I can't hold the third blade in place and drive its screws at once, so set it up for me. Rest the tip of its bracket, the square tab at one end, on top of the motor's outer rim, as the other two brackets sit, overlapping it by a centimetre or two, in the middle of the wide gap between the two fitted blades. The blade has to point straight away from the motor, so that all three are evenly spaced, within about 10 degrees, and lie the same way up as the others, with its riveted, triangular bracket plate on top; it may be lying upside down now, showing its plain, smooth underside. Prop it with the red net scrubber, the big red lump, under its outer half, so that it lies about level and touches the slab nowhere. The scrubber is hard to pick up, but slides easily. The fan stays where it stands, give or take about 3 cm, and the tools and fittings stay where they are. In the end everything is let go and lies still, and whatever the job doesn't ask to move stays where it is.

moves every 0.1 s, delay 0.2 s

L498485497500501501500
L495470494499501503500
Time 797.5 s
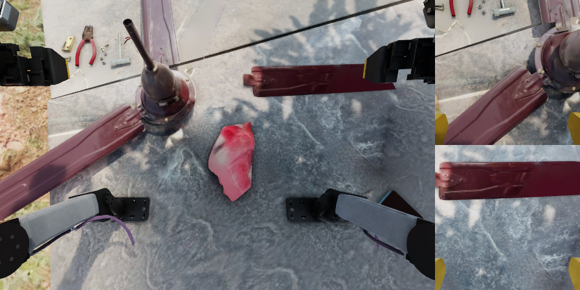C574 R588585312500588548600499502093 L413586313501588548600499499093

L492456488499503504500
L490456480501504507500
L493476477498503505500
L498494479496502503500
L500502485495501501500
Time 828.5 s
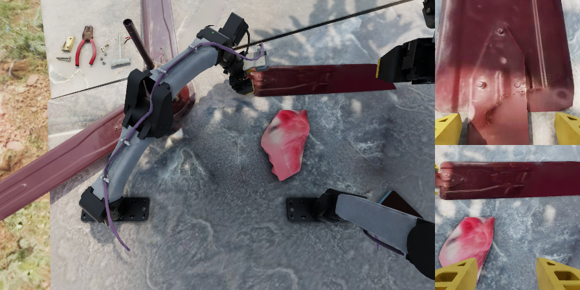C574 R588585312500588548600499503042 L533656352563578499501497400071

L495496504
L495506504
L495508504
L495509505
L495509505
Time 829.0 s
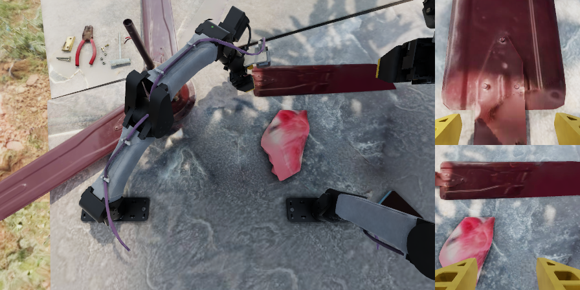C574 R588585312500588548600499503042 L533653352563578499501498400071

L496508507
L497505508504500499500
L498503509504500499500
L498504508504500499500
L498504508504500499500
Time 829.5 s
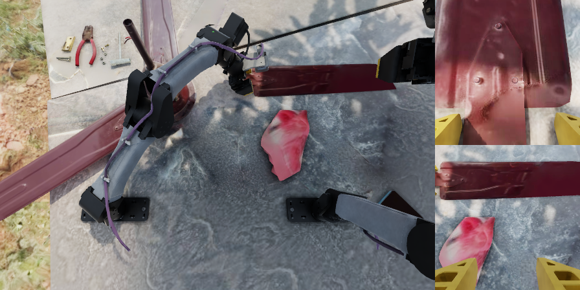C574 R588585312500588548600499503042 L532657351561579498502496400071

L497504507503500499500
L496504506
L495504504
L495504504
L495504504
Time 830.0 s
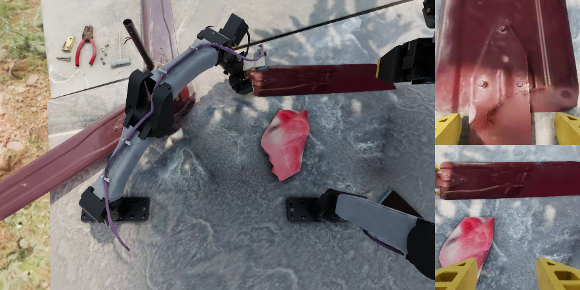C574 R588585312500588548600499503042 L533658352563578499501498400071

L495503503
L495504503
L495504503
L495504503
L495503503
L495504503
L495503502
L494503502
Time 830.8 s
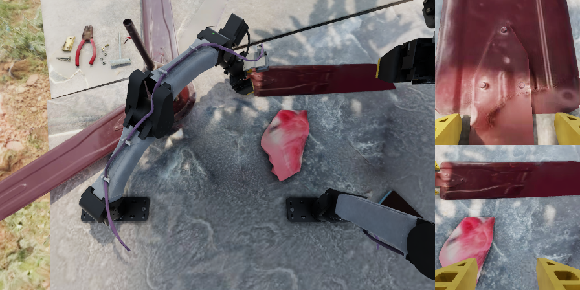C574 R588585312500588548600499503042 L533658352563578499501498400071

L494503502
L494503501
L494503502
L494503501
L493506500500500502460
L492509500500500502460
L491510498499499502460
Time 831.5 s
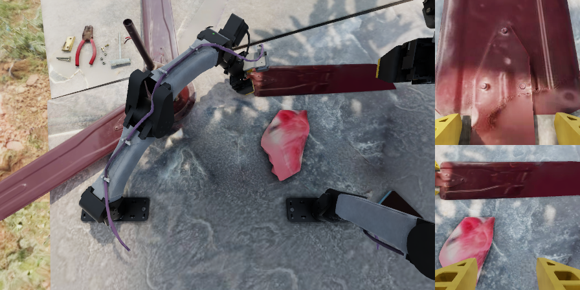C574 R588585312500588548600499503042 L533658353564577500501499400061

L490510498499499502460
L490510498499499503460
L491510498498500503460
L491510498498500503490
L491510498498500503490
